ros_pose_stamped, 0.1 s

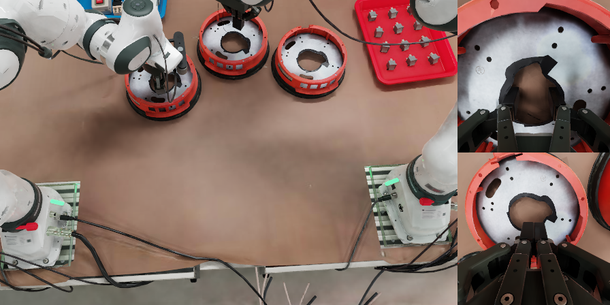R 507 -67 128, 1 1 -100, -55 -83 -2, 0. L 378 181 13, 0 1 -100, -100 -9 0, 45. Camera -249 8 1085, 34 -2 -94, -7 -100 0
right_pose: {position: {x: 0.5068, y: -0.0671, z: 0.1276}, orientation: {x: -0.958, y: 0.287, z: -0.001, w: 0.007}}
right_gripper: {position: 0.0000}
left_pose: {position: {x: 0.3779, y: 0.1807, z: 0.0130}, orientation: {x: -0.738, y: 0.675, z: 0.001, w: 0.004}}
left_gripper: {position: 0.0451}

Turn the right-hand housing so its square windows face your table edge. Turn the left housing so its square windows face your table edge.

right_pose: {position: {x: 0.5094, y: -0.0541, z: 0.1194}, orientation: {x: -0.959, y: 0.284, z: 0.003, w: 0.002}}
left_pose: {position: {x: 0.3777, y: 0.1810, z: 0.0131}, orientation: {x: -0.737, y: 0.675, z: 0.001, w: 0.003}}
left_gripper: {position: 0.0447}
